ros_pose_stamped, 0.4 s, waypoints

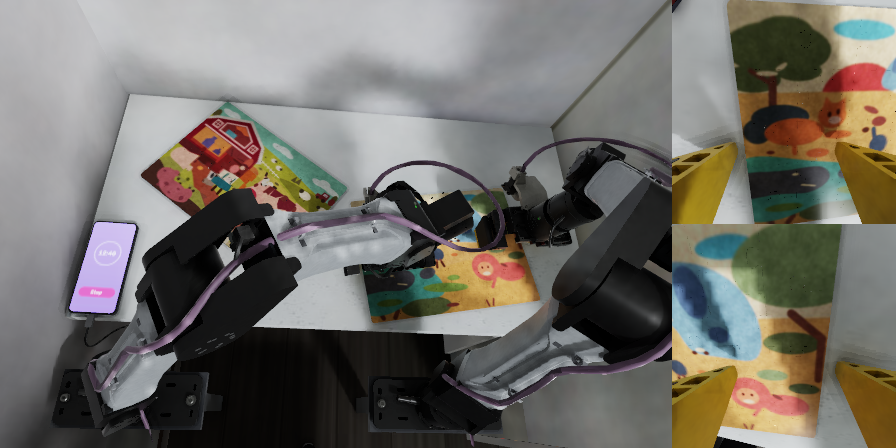R 284 -386 19, 8 14 -99, 16 -98 -12, 94. L 241 -152 18, 25 -7 -97, 16 -98 11, 94. Camera -8 -7 695, 41 -8 -91, 2 -100 10
right_pose: {position: {x: 0.2837, y: -0.3857, z: 0.0186}, orientation: {x: -0.994, y: -0.079, z: -0.047, w: 0.065}}
right_gripper: {position: 0.0944}
left_pose: {position: {x: 0.2405, y: -0.1519, z: 0.0182}, orientation: {x: 0.988, y: 0.085, z: 0.122, w: 0.044}}
left_gripper: {position: 0.0944}

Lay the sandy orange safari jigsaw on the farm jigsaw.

right_pose: {position: {x: 0.2692, y: -0.3529, z: 0.0196}, orientation: {x: -0.990, y: -0.077, z: -0.027, w: 0.118}}
left_pose: {position: {x: 0.2503, y: -0.1905, z: 0.0370}, orientation: {x: 0.980, y: 0.084, z: 0.136, w: 0.118}}
